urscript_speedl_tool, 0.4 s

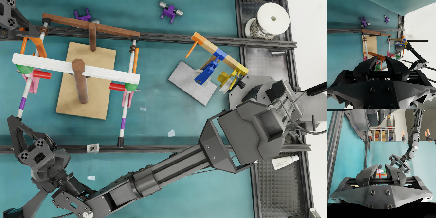R -150 580 88, -70 0 71, 0 -100 -1, 25. L -136 518 247, 70 69 19, 71 -70 -7, 26. Camera 758, 22 95 22, 98 -22 0

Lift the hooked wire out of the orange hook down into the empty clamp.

speedl(in_tool([0.000, -0.002, 0.000, 0.00, 0.00, 0.00]), a=5) # right
rq_move(173) # right
speedl(in_tool([-0.002, -0.004, 0.000, -0.25, 0.00, -0.06]), a=5) # left
rq_move(208) # left
